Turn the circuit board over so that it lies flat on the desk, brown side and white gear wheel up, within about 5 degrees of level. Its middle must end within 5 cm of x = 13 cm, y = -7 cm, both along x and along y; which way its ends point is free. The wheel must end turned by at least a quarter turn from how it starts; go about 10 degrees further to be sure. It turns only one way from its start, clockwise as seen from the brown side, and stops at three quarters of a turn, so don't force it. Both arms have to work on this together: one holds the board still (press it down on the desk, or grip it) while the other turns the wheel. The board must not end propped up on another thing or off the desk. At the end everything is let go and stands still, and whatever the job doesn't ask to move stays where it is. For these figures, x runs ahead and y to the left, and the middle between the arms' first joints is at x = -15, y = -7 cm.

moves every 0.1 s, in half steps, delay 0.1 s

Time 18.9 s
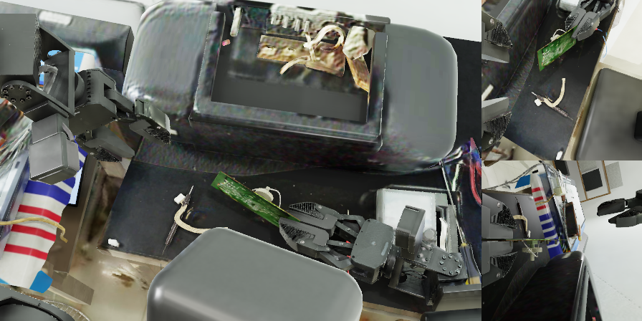C570 R523731311413517547550521584003e582711196 L472701328543590490410541489046e386626283

R501500496532500485498e516486486 L522504495511536507500
R499502496545492475498e532490500 L529508492511536507500
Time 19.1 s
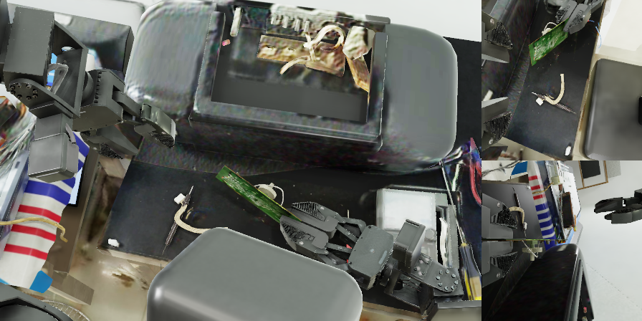C570 R524730311415515550551508586003e582710194 L474701327539591489408540502046e390622287

R497506494552488468498 L537510491511538507500
R497504494561486463498 L547514487511538507500
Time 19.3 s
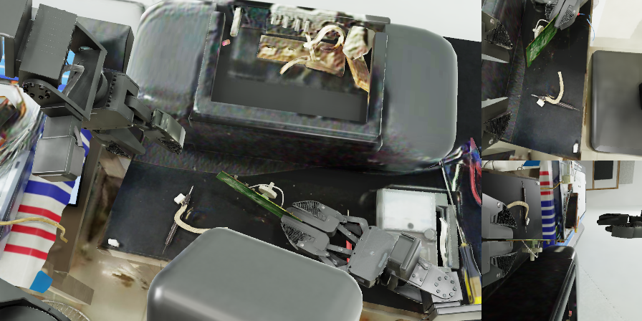C570 R523730311414516549547485587003e584709194 L478702326535593488409537516046e395619292

R500502500571486460498 L554516484511536505500
R500502500575486459498 L556520480511538505500
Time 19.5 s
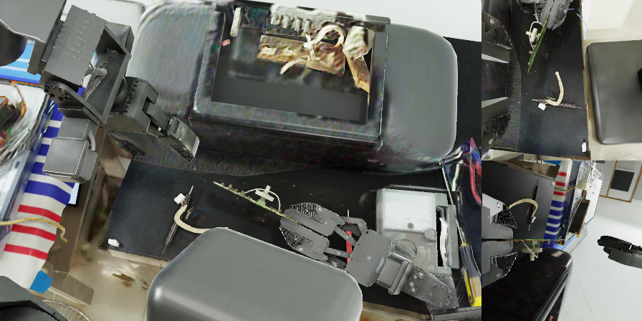C570 R523730311414516549538456581003e586709196 L483704325532594487411534529046e400617296

R500504500575486459498 L554524478511538507500
R502502500575486457498 L553526476511538507500
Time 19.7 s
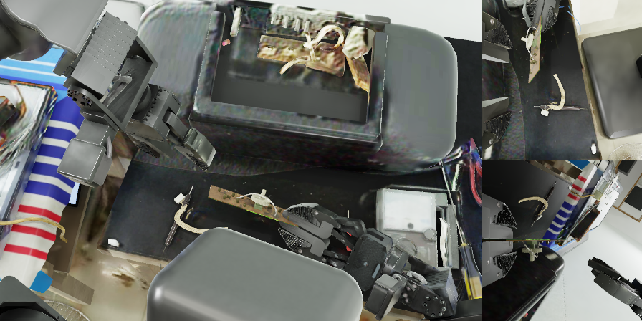C570 R522731310414515549526430567003e587710199 L488706324528595487415531542046e406615301

R506500503575486457498 L553526474511538505500
R507496505567488462498 L551526477511538505500
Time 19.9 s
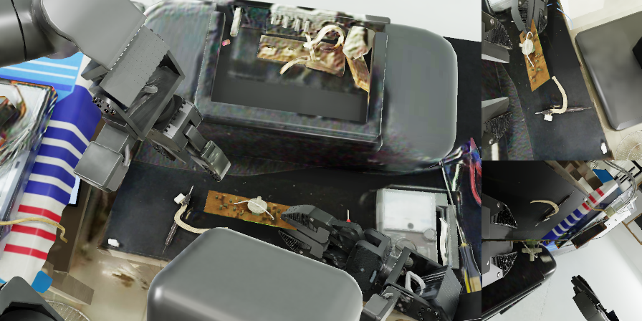C570 R522731310414516548509412546003e586712202 L493709322525596488421527555046e412614305

R507496505560490467498 L547528477511538507500
R505494505549492475498 L543528478511538507500
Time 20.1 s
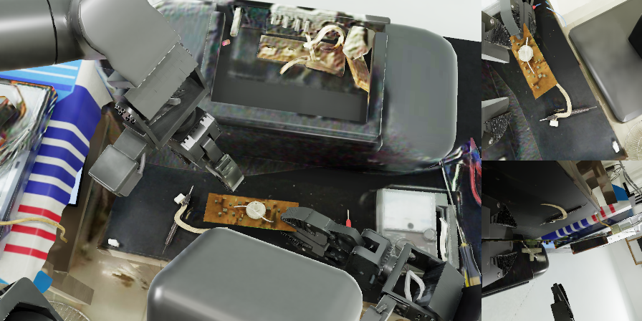C570 R523732310414516548496404526003e584713205 L498712320521597489428523566046e418614308

R505492505541494478498e503502506 L539526478511538505500
R505492505525498488498e520492497 L537526479506528503500
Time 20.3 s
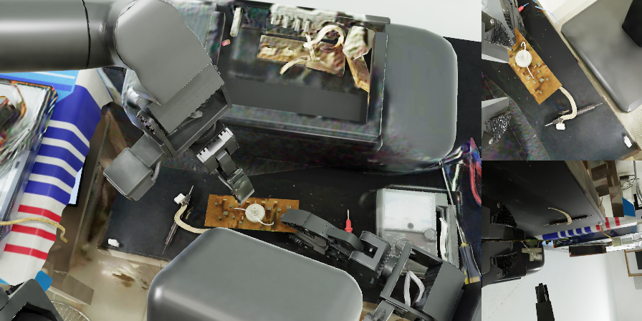C570 R523732310414516548490402515003e584714206 L501714318518598490435520573046e423614311

R502492500508500497498 L534524481505518503500
L528520484502512502500
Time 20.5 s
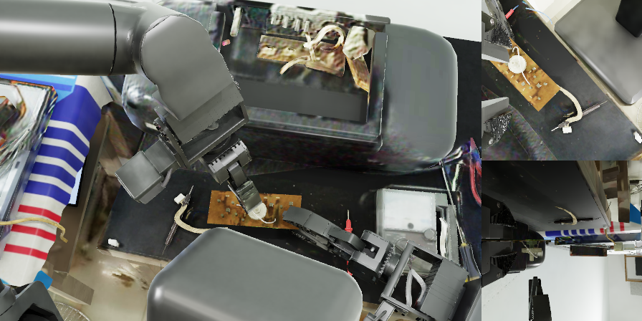C570 R524730311414515549487401508003e585713206 L505717316516598491443517580046e428615313

R497502496 L523516489502508502500
Re514494498 L519514491502506502500
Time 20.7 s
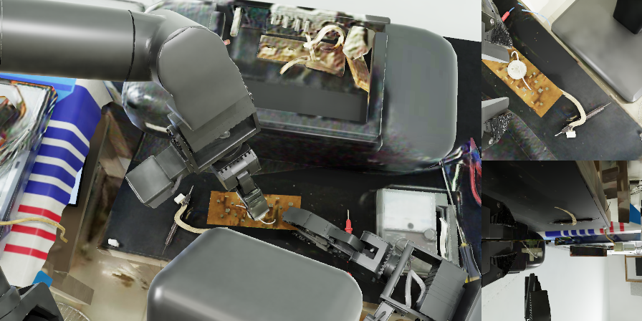C570 R523731311414515549487401508003e586713205 L508719315515598491445516582046e432615314

Re516494498 L515510494502506500500
R499502496 L512508496502506500500
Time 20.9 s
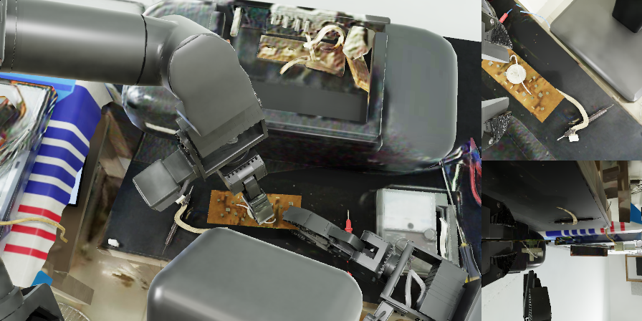C570 R524731311414516549486401508003e587713205 L509720314514599492447515584046e433616315

L511508494
L513508494502504500500
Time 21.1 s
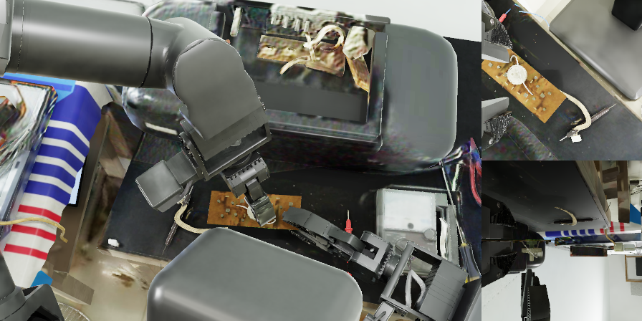C570 R524731311414515549487401508003e588712205 L510720314514599492448514584046e435616315

L513508494502506500500
L507506495
